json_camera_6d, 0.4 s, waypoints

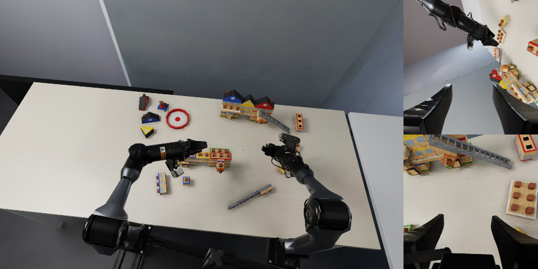R 330 66 1063, -4 -25 97, 94 33 12, 70. L -5 47 851, 94 -13 30, -27 25 93, 56. Camera 1056, 3 -51 -86
{"right": {"position": [0.330, 0.066, 1.063], "rotation": [0.352, -0.911, -0.217, 0.935, 0.332, 0.121], "gripper": 0.070}, "left": {"position": [-0.005, 0.047, 0.851], "rotation": [0.194, 0.960, -0.203, -0.267, 0.251, 0.931], "gripper": 0.056}}

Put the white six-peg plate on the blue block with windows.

{"right": {"position": [0.441, 0.063, 1.124], "rotation": [0.337, -0.906, -0.258, 0.896, 0.392, -0.207], "gripper": 0.069}, "left": {"position": [-0.005, 0.047, 0.851], "rotation": [0.195, 0.960, -0.204, -0.266, 0.251, 0.931], "gripper": 0.056}}
